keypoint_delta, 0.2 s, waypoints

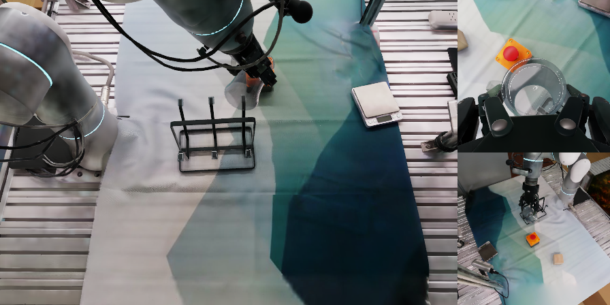R 50 610 457, 27 91 33, 63 9 -77, 70. Camera 831, -2 92 38, 100 2 0

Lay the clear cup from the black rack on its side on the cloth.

R503484508527503469477495530
